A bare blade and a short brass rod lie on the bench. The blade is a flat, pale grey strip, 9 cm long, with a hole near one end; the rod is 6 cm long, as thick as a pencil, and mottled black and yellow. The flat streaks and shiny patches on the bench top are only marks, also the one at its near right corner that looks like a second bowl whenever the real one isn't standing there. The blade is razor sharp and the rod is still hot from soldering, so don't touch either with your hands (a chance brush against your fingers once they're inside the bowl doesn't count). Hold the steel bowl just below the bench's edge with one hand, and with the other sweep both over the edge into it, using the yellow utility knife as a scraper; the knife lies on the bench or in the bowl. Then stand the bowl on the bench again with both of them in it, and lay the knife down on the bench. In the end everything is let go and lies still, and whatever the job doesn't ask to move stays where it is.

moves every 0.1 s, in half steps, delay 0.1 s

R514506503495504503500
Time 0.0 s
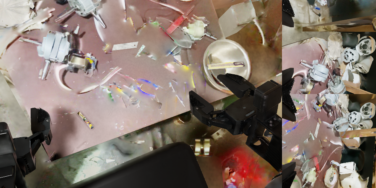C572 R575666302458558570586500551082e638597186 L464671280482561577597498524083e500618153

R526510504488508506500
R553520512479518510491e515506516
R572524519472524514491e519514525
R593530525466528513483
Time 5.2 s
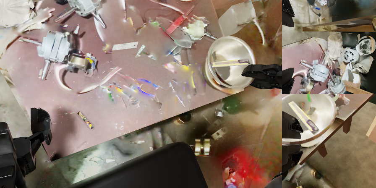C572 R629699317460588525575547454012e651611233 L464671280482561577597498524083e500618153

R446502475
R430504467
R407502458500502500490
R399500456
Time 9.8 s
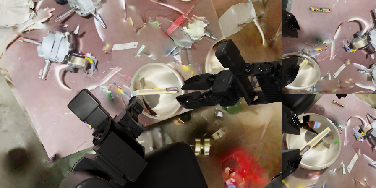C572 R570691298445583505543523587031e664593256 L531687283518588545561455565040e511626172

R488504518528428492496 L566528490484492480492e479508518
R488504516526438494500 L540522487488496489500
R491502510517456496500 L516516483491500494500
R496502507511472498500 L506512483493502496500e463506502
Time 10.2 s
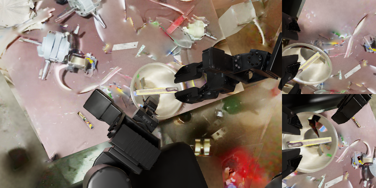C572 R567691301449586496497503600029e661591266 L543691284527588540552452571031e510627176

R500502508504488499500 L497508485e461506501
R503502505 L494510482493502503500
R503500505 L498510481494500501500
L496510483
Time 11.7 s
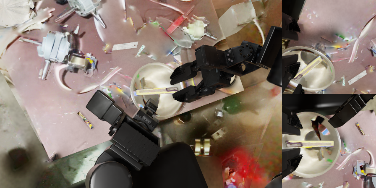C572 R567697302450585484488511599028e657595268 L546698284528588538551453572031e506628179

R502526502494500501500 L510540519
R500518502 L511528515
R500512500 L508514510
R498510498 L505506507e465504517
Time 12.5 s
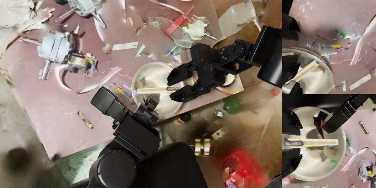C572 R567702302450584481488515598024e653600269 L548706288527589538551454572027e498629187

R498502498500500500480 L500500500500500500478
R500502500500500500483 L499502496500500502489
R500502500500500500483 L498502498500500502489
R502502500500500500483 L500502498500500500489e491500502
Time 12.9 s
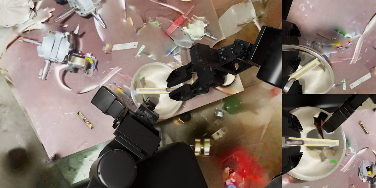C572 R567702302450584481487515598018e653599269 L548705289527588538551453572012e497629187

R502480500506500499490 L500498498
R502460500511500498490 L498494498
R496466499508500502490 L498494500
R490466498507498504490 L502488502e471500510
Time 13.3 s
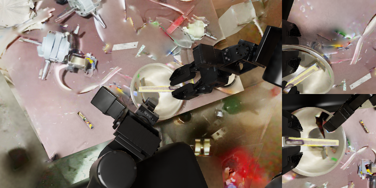C572 R568699303451586485488511599018e656597269 L548705288527589538552454572012e496629187

R494466499508498502490 L503482503e464500512
R493464503508500502490 L503478507
R492478498 L506482508
R494482499504498501490 L505484507
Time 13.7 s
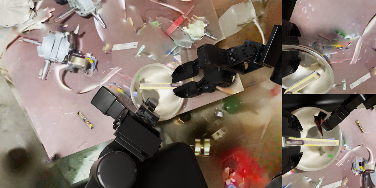C572 R567693304451586489488505599018e658593269 L548704287527589537552454572012e492629188

R494480501 L503486507e479498512
R493480503504500501490 L503484507e475498513
R493482503506500501490 L501486506
R494482501 L505484507
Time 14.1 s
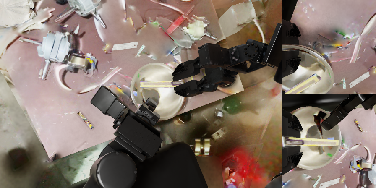C572 R567690304451587492488502599018e659591269 L548702287527589537552454572012e489629189

R494482499504498501490 L505486505
R494484501 L505486507
R494490499 L503490505e483498511
R496494499 L503492505e483498511
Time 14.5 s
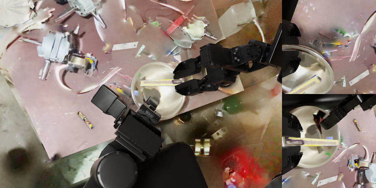C572 R567688305451587494488500599018e660590269 L548701287527589537552454572012e488629189

R496496499 L503492507
R497496497 L506492508
R495496497 L505492507
R495496497 L503494505
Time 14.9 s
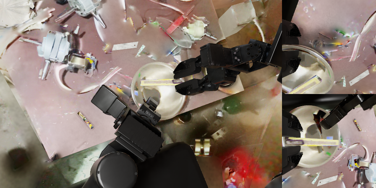C572 R567688305451587494488500599018e660590269 L548701287527589537552454572012e487629190

R496496499 L501496504
hold
hold
hold
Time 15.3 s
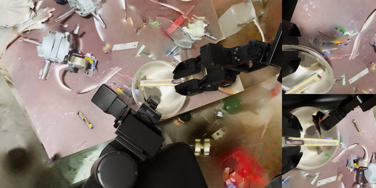C572 R566687304451587494487500599018e660590269 L548700288527588538551453572012e486629190

hold
R500500508 L502500484500502500490
R500500518502498498490 L501500469500506500490
R504502538503494495490 L504502437500510500490
R503502550504490493490 L505502417500514502490
R503504566506488491490 L509504391498518502490
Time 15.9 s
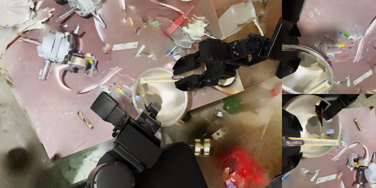C572 R567687309453588493484499599018e658591271 L548699281529588537555453569012e483628185

R502504570506486491490 L508502383498520500490
R504510573507488489490 L505506380498520500490
R506516573507488489490 L504512386500520500490
R504520571504486491490 L500536403500520500490
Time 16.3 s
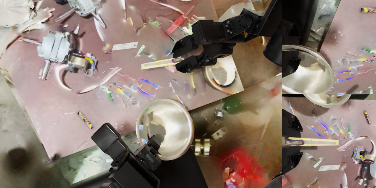C572 R567688322460591492474497596018e652594277 L549700259534588533563453562012e475623173

R506524571505486489490 L497556415498520502490
R506524571507488489490 L488572438497516503490e495492485
R505524569507488489490 L487578450498512502490e504498491
R508524572505488489490 L483576474
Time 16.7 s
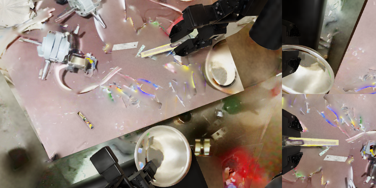C572 R568693336467594492463496593018e642598283 L549711244538588528570453553012e471620168

R506524571505486489490 L484574490
R509524570507488489490 L480552516
R508524563507488489490 L476532532
R509522551504490491490 L476512544
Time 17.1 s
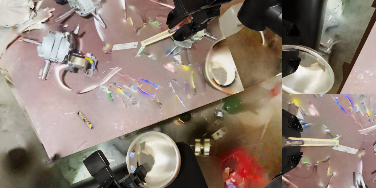C572 R568697349475596492454495588018e631599290 L545724243538589527571454553012e472622171

R507518543502494492490 L475504546
R510512527 L482500533
R507506516500498498490 L486500524
R507504506 L493500511
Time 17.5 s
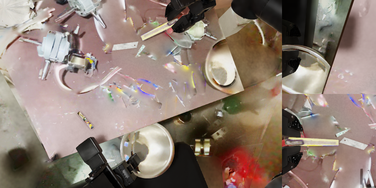C572 R569700356479597493450496586018e622599294 L541724251538588527571453553012e471623176

R502502502 L497500503
hold
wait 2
R500514498502500500490
R497524497504500501490
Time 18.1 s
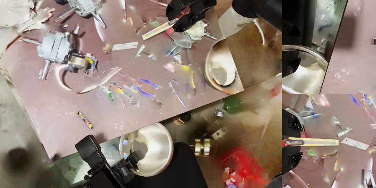C572 R569701357479597493449495586018e621599294 L540724252538589527571454553012e471623176

R496524491
R494520488
R486512491
R478508487
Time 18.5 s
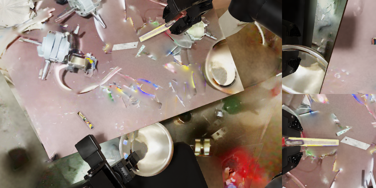C572 R567704356478597494449494586018e620600294 L540724252538589527571454553012e471623176

R470504481
R462504477
R460502477
R464502479
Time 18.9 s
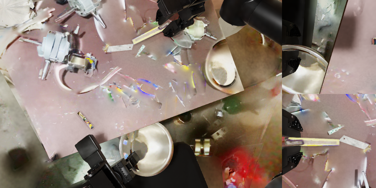C572 R561704353479598495450494586018e618602293 L540724252538589527571454553012e471623176

R476496488
R487492493500498502490
R482494496498508508490
R474498496497516514490
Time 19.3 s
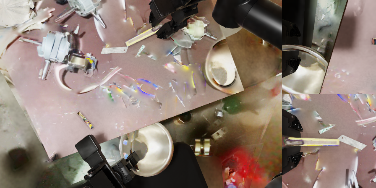C572 R556703351477597494450493586018e618603293 L540724252538589527571454553012e471623176

R470504489497518514490
R469508485497516512490
R471508483498514510490
R476508486498510508490
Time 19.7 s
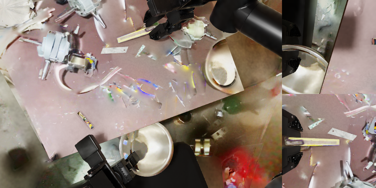C572 R551704350468595496461491592018e618605291 L540724252538589527571454553012e471623176

R486504491499506504490
R490504491500504502490
R490504491499506504490
R486506489499506504490
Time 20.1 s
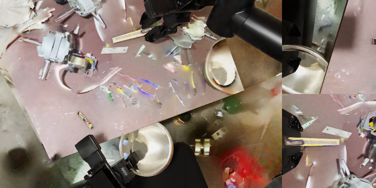C572 R548705348465594498466490593018e618606289 L540724252538589527571454553012e471623176

R488506489499506504490
R486506489499506504490
R492504492
R495502493
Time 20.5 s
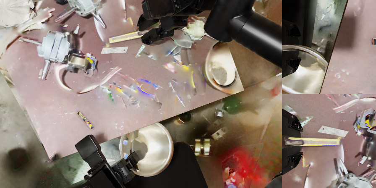C572 R546706347463593499470489595018e618607288 L540724252538589527571454553012e471623176

hold
hold
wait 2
R504508493498508500490
R509516486497516497490
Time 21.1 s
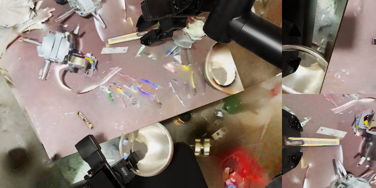C572 R545706346463593499471489595018e618608287 L540724252538589527571454553012e471623176

R510516482497514497490
R504510484498508498490
R502504482
R506502475
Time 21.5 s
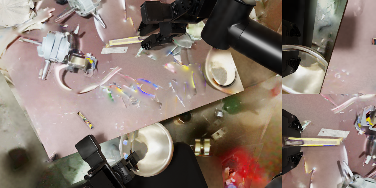C572 R547708344465594501479491597018e620609285 L540724252538589527571454553012e471623176

R512502464500496500490
R514502456500492500490
R514502448500490500490
R515502444500490500490
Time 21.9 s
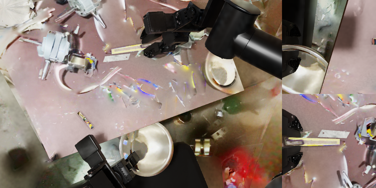C572 R549708337465594500476491597018e625610282 L540724252538589527571454553012e471623176

R517502442498488498490
R517502442498488498490
R517506442499490504490
R519510443498490508490
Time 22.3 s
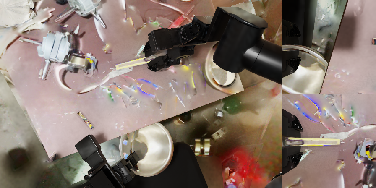C572 R552708326465593497469491595018e632609279 L540724252538589527571454553012e471623176

R520510447497492505490
R516506458497494503490
R512504464499494504490
R507502479e512502482
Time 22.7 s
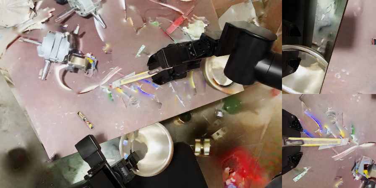C572 R556710317461592494464491593018e639608275 L540724252538589527571454553012e471623176

R506500483e509504486
R504500482
R506500483
R507502485
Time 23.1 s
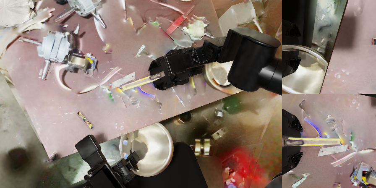C572 R557710313461592494463491593018e641608273 L540724252538589527571454553012e471623176

R507500485498498500490
R507500485
R505500487
R502502490
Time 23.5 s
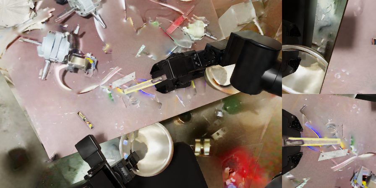C572 R558710310461592493463491592018e643607272 L540724252538589527571454553012e471623176

R503502497
hold
hold
R493488511498506502490
R484476525494512501490
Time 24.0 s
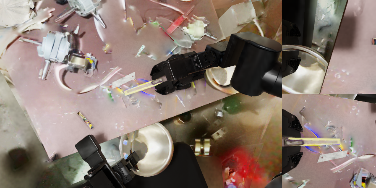C572 R558710310461592492463492593018e642607272 L540724252538589527571454553012e471623176

R472480543494514499490
R465490547494512501490
R478498534496508501490
R487502530496508499490
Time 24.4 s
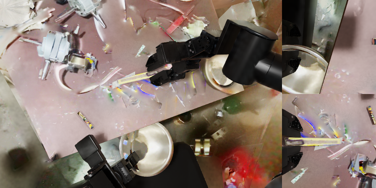C572 R553707316460591491471497596018e638609274 L540724252538589527571454553012e471623176

R486506525496508499490
R484504525498506500490
R491504521498506500490
R493502515
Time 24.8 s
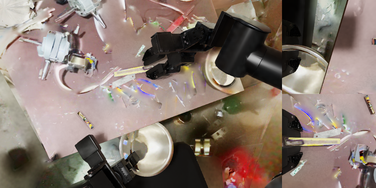C572 R550708320460591491476499597018e633610276 L540724252538589527571454553012e471623176

R495506511
R495508511
R496510509
R497510505
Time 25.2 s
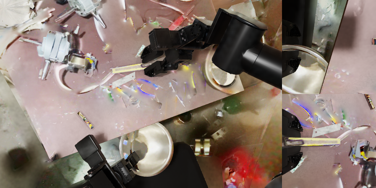C572 R549710322460591491477499597018e631611277 L540724252538589527571454553012e471623176

R499508504
R500506502499500504504
R500504500496500509500
R502506498495500513514
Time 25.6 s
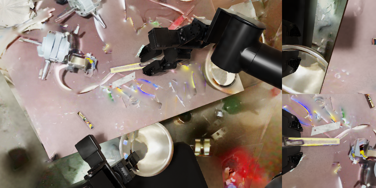C572 R548710323457590490477499597018e630611277 L540724252538589527571454553012e471623176

R506506499497500514500
R508504502499502506480
R508502502500502500474
R502500500500500500479
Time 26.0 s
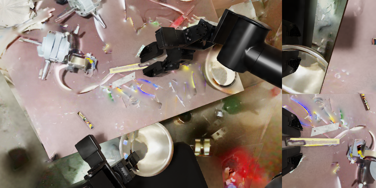C572 R549711323451586489477500597020e631612276 L540724252538589527571454553012e471623176

R502502498500500500483
R502502500500500500483
R502502500500500500483
hold
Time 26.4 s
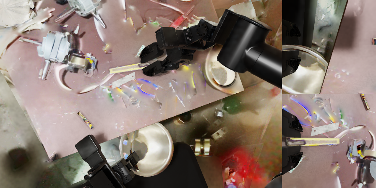C572 R548711323451586489477499597018e631612276 L540724252538589527571454553012e471623176

hold
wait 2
R504500491500498498490
R509500479501498496490
R515500462501496496490
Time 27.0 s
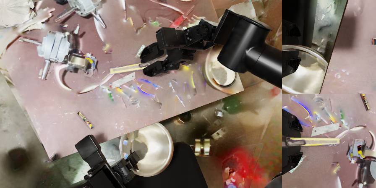C572 R549711322452587489477499597018e632611276 L540724252538589527571454553012e471623176

R513500452498494498490
R514500446498492498490
R517500442500492500490
R518500440500492500490
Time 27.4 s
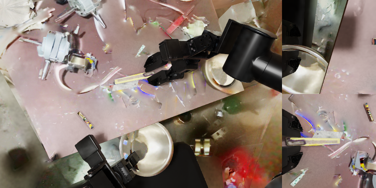C572 R553711314454588488474499596018e637610273 L540724252538589527571454553012e471623176

R518500440498492500490
R516500440498492500490
R518500440500492500490
R518500440500492498490
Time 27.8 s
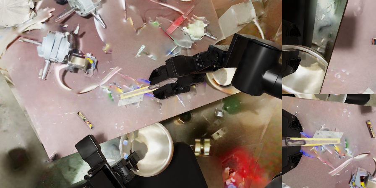C572 R557711304455588486469499595018e644608269 L540724252538589527571454553012e471623176

R518500439498492498490
R516500440498494500490
R515500442
R517500444498496500490
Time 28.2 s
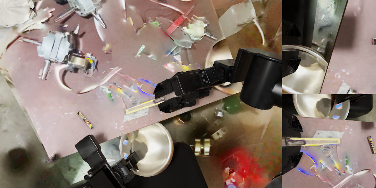C572 R561711294456589485466499594018e649605266 L540724252538589527571454553012e471623176

R517500444
R516500448
R513498454500496500490
R507498469
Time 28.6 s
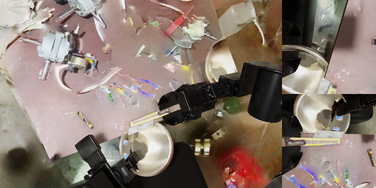C572 R564711285457589484464499593018e653603263 L540724252538589527571454553012e471623176

R503492480e507500487
R501486488e507498489
R495470497
R491458504
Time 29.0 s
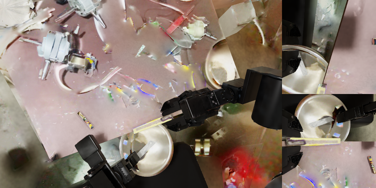C572 R566710282458589484463500593018e655602262 L540724252538589527571454553012e471623176

R490470506
R492486500
R495496497
R495496497
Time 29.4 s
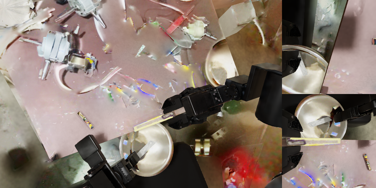C572 R565705283457589484463499593018e656600262 L540724252538589527571454553012e471623176

R497496497
R497496497
R497498497
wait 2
R485494503 L487500495
R472490506500496500490 L474500490
R443488518500492500490 L447502480
R425488524500488500490 L430500474
R404492533502486500490 L413502468
